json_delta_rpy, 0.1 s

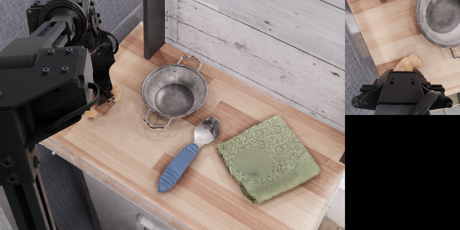R 261 211 37, 0 -1 -100, -28 -96 1, 31. Camera -12 -121 599, 45 32 -83, 58 -82 0

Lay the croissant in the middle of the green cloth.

{"arm": {"position": {"x": -0.4, "y": 0.1, "z": -0.6}, "grip": 0.43}}
